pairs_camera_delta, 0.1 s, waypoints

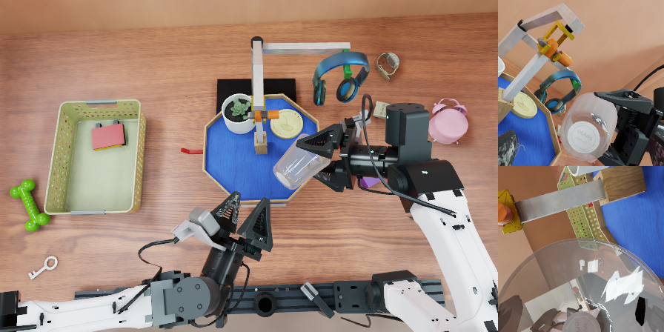R 111 -17 684, -89 -7 45, 31 62 72, 77. L 0 62 628, 38 -90 21, 59 7 -80, 84. Camera 895, -1 -32 -95

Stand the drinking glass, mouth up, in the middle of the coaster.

R: position x=+33 y=-29 z=-7 rotation rx=+19.0 ry=+1.9 rz=-10.1 grip=-41 | L: position x=-18 y=-48 z=-31 rotation rx=+5.8 ry=-13.2 rz=+3.0 grip=-1
